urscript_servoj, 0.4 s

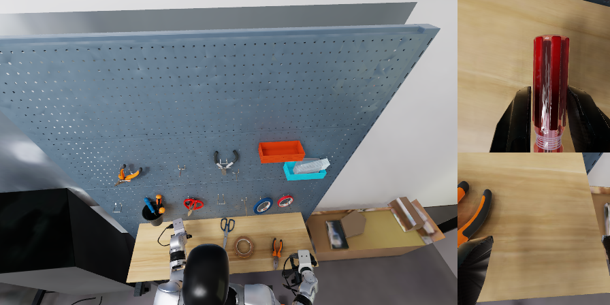R joints 10 -37 -26 19 16 8 34, 190 -400 101, 77 -13 -62, 0 -98 22, 82. L joints -35 4 22 13 -9 67 18, 315 199 57, 44 17 -88, 30 -95 -4, 23. Camera -47 -51 1145, 66 -1 -75, -2 -100 -1
servoj([0.1709, -0.6453, -0.4560, 0.3246, 0.2792, 0.1453, 0.5951]) # right
rq_move(0) # right
servoj([-0.6171, 0.0689, 0.3766, 0.2268, -0.1521, 1.1706, 0.3171]) # left
rq_move(184) # left

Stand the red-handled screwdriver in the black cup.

servoj([-0.3564, 0.2957, 0.2455, -0.3850, -0.2470, 1.3983, 0.0434]) # left
rq_move(255) # left
